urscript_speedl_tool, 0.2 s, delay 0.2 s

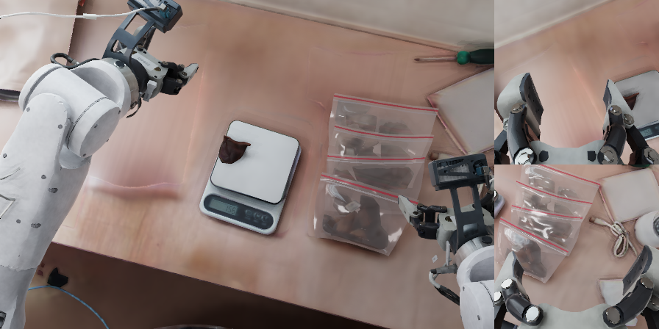R 289 895 248, -6 63 78, 99 -7 14, 126. L -111 850 449, 42 64 65, 82 4 -57, 77. Camera 1043, 0 95 31, 100 0 0

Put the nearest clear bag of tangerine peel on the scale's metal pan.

speedl(in_tool([0.007, -0.066, 0.004, 0.38, -0.11, -0.56]), a=5) # right
rq_move(0) # right
speedl(in_tool([-0.019, 0.083, 0.002, -0.45, -0.20, 0.49]), a=5) # left
rq_move(103) # left
